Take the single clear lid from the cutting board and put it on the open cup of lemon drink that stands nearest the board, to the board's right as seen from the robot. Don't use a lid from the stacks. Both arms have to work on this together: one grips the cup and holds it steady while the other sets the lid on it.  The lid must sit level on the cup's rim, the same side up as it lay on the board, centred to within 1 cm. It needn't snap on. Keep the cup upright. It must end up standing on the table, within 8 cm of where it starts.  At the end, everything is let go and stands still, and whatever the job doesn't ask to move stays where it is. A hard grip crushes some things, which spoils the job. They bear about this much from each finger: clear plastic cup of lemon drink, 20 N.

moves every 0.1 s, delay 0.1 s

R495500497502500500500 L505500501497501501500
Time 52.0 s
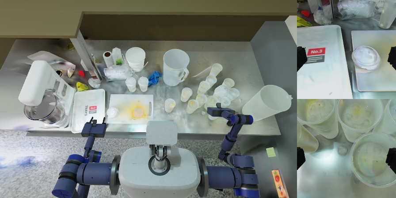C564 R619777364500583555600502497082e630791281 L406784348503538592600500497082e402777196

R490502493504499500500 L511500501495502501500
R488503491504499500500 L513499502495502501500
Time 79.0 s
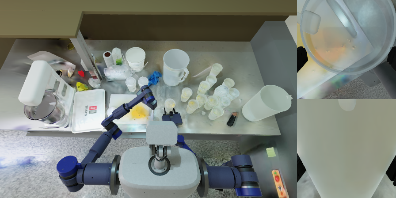C564 R541810380485509598599499515067e615796248 L500782371507600505577498436080e435755327

L580496504505523496500e544470502
L572495502506520496500e540472499
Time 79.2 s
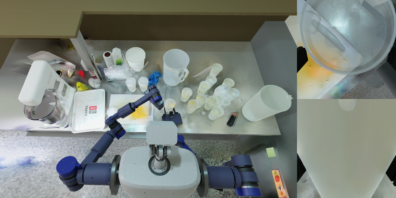C564 R541810380485509598599499515067e615796248 L515782372511599506566497425080e442750327

L547496501504513497500e526481498
L519498500502505499500e511491499
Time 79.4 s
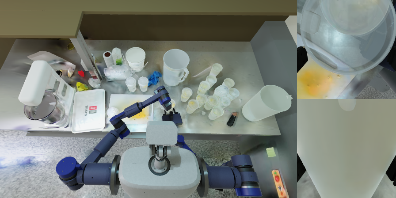C564 R541810380485509598599499515067e615796248 L529781372515599508555498416080e449745327

L503500500
hold
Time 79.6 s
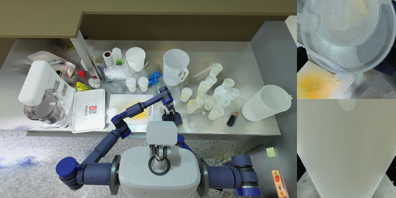C564 R541810380485509598599499515067e615796248 L532781372516598509553499415080e451743326

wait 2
L501500501
L502501503
L502502503
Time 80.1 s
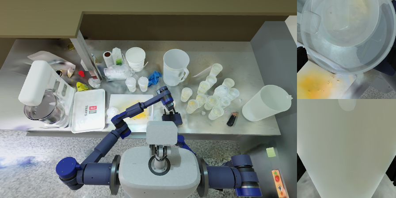C564 R541810380485509598599499515067e615796248 L532781373515598509553499415080e451743327

L502502503
L502501502e497492506
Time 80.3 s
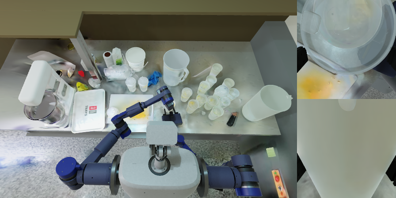C564 R541810380485509598599499515067e615796248 L532782373515598509553499415080e451742327

L502501502e496491507
L501501504
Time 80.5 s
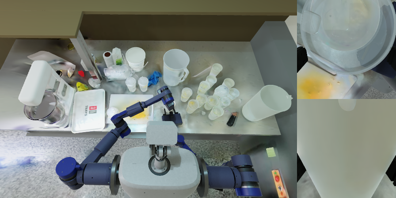C564 R541810380485509598599499515067e615796248 L533782373515598508552499415080e451741328

L503501502
L503502502
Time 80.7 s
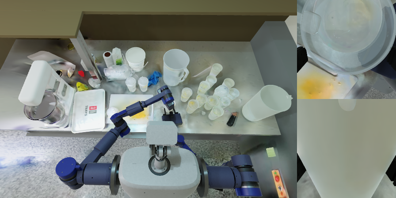C564 R541810380485509598599499515067e615796248 L533782374515598509552499415080e451740328

L502502502
L502501502e498493504
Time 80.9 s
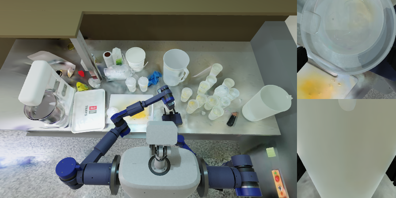C564 R541810380485509598599499515067e615796248 L533783374515598509553499415080e451740328

L503501501e497492505
L502501503
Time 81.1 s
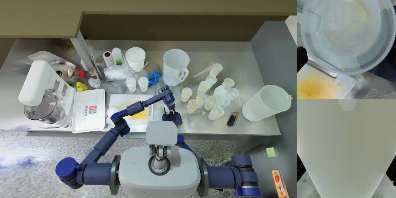C564 R541810380485509598599499515067e615796248 L534783374515598509552499415080e451738329

L501501502
hold
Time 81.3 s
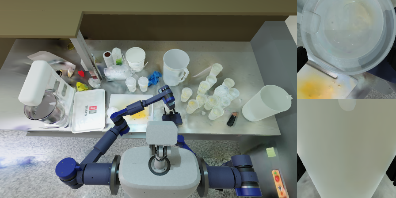C564 R541810380485509598599499515067e615796248 L534783375515598509552499415080e451738329

hold
hold
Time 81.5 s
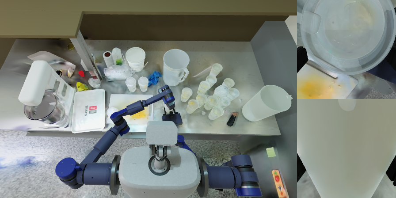C564 R541810380485509598599499515067e615796248 L534783375515598509552499415080e451738329

hold
L501502500
L502502501
L502503501
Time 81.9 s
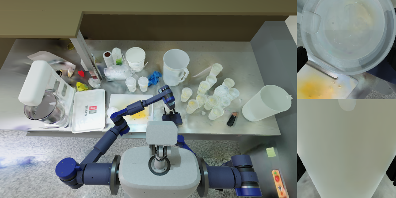C564 R541810380485509598599499515067e615796248 L535783375515598509553499415080e451738329

L502503501
L502502501e499494503
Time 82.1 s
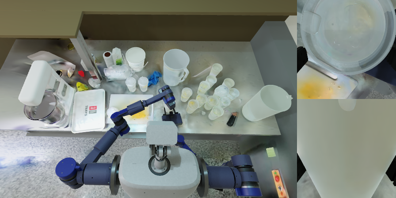C564 R541810380485509598599499515067e615796248 L535784375515598509553499415080e451738329

L502501501e498492504
L502501502
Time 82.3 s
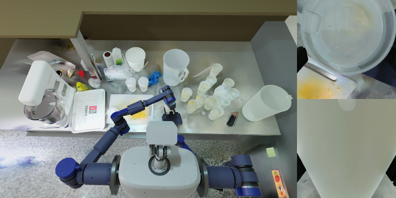C564 R541810380485509598599499515067e615796248 L536784375515598509552499415080e451736330

L502502502
L502501502
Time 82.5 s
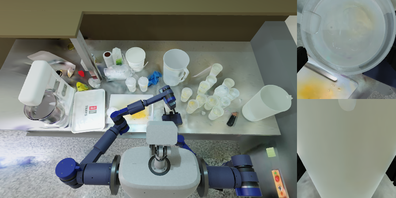C564 R541810380485509598599499515067e615796248 L536785376515598509552499415080e451736330

L503500501
L502500501
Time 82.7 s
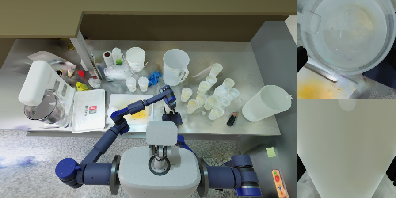C564 R541810380485509598599499515067e615796248 L536785376515598509553499415080e452735330

L501502501e498493504
L501503501e497494504
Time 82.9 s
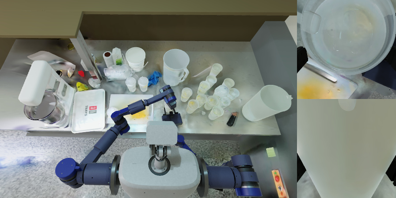C564 R541810380485509598599499515067e615796248 L537786376515598509552499415080e452734330

L500503501
L501503500
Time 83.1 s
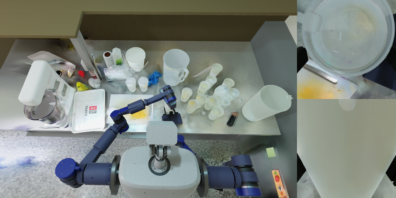C564 R541810380485509598599499515067e615796248 L537786376515598509552499415080e452734331

L501503501
hold
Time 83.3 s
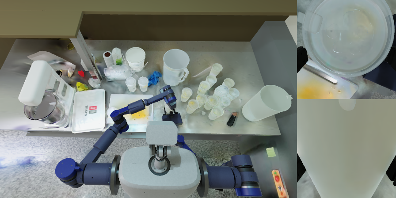C564 R541810380485509598599499515067e615796248 L537786377515598509552499415080e452734331

hold
hold
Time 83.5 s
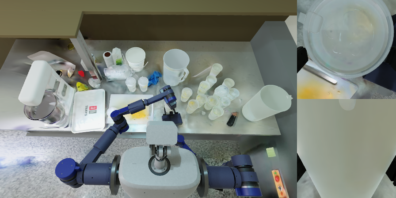C564 R541810380485509598599499515067e615796248 L537786377515598509553499415080e452734331

hold
L500500500500500500514
hold
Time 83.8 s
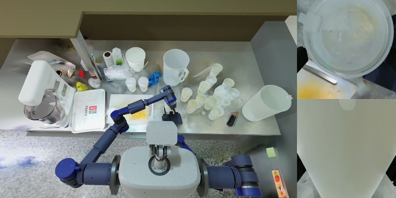C564 R541810380485509598599499515067e615796248 L537786377515598509553499415080e452734331

R500500500500500500515 L500498500
R500500500500500500515 L499496499
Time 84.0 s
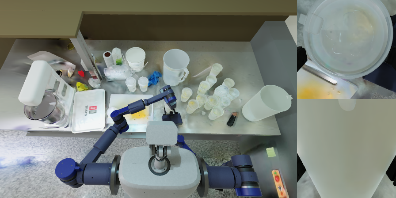C564 R541810380485509598599499515074e615796248 L537786377516598509553499415081e452734331

R501499499500500500508 L498494498501499498500
R501498498 L496492498502499497500e484501507
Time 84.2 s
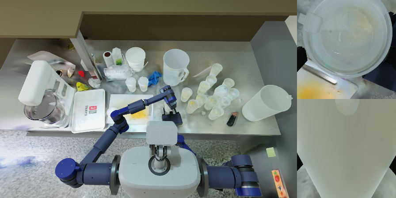C564 R541810380485509598599499515081e615796248 L537785376516598509552499415081e451734331

R501493492 L494488497503500496500e478502509
R502487487 L493484497504500495500
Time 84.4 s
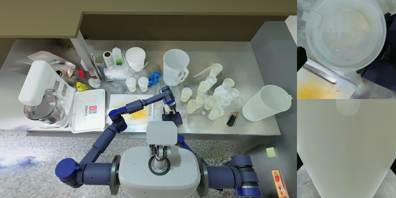C564 R541809380485509598599499515081e615796248 L537783376519598511553499415081e447735332

R504480479 L489479495504500494500
R505473473 L487475494503500494500
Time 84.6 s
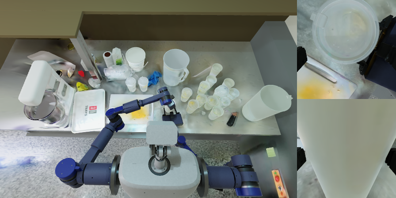C564 R541805377485508598599499515081e617796246 L535779375523596514553500415081e442735334

R505471471 L486474493503500494500
R505472471 L486474493504500495500
